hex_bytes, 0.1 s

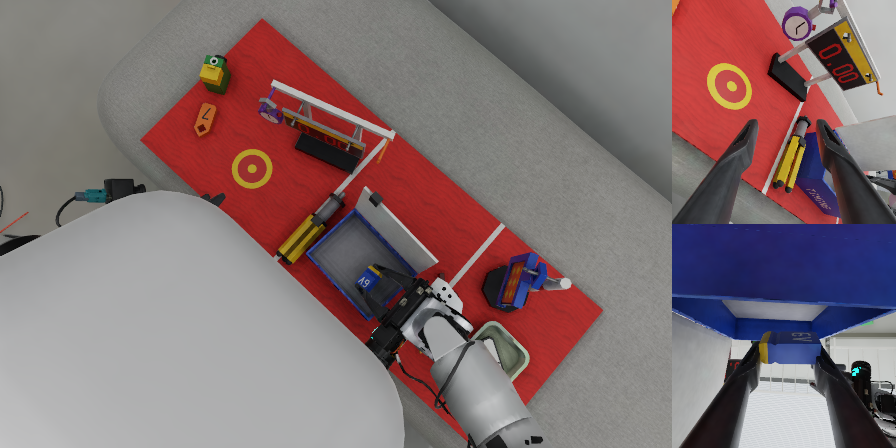R 50 708 30, -53 69 49, -66 2 -75, 33. L -171 667 138, 61 39 69, 65 -75 -15, 41. Camera 795, 0 99 15, 100 0 0

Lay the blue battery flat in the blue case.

8087DD8128147B9811FFF800800800800800800003
